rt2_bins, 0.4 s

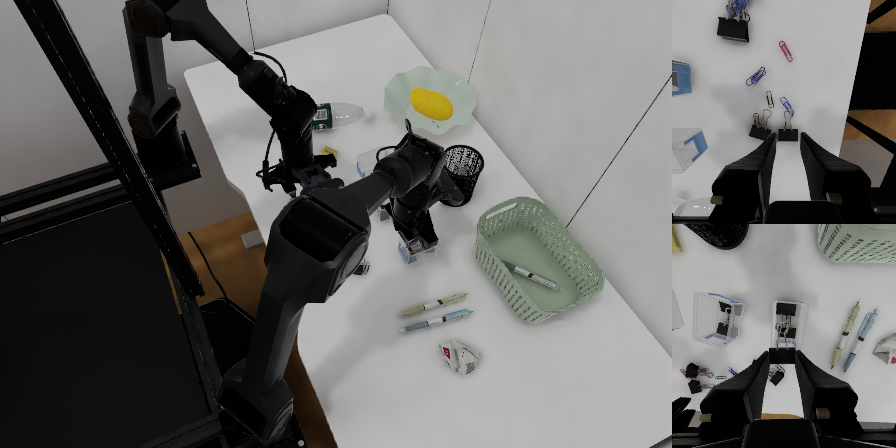R 352 -110 88, 4 2 -100, 7 -100 -2, 32. L 214 71 59, 0 0 -100, -100 2 0, 29. Camera 38 -514 883, 21 50 -84, 92 -40 -1

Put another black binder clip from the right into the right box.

0 134 127 120 128 128 119 202 128 128 128 128 128 128 185
